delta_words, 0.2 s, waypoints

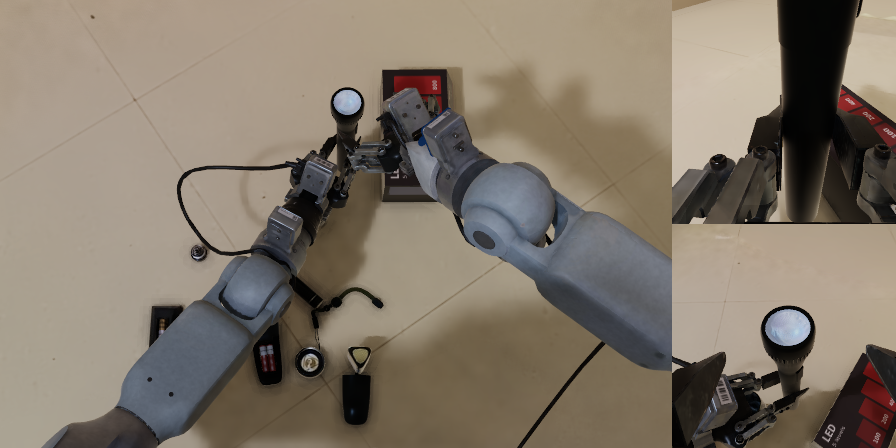R 42 1083 459, -48 62 63, 80 0 60, 91. L 20 1261 496, 43 27 86, 89 0 -45, 28. Camera 1460, 0 96 27, 100 0 0

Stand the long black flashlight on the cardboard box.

R right 0 tipaway 0 close 1 L right 8 up 7 tipaway 1 cw 1 close 28
